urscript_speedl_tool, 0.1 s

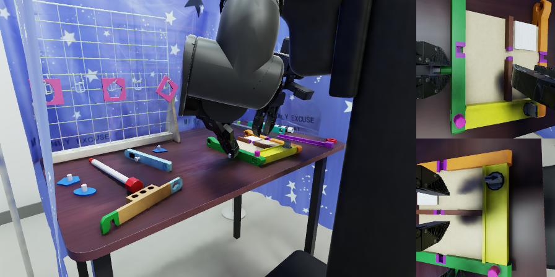R 185 209 812, -15 97 20, -81 0 -59, 42. L 79 255 739, 40 87 30, 60 0 -80, 15. Camera 281, 0 27 96, 100 1 0

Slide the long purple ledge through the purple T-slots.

speedl(in_tool([-0.055, -0.184, -0.060, 0.05, 0.12, 0.37]), a=5) # right
rq_move(153) # right
speedl(in_tool([0.000, 0.000, 0.000, 0.00, 0.00, 0.00]), a=5) # left
rq_move(255) # left
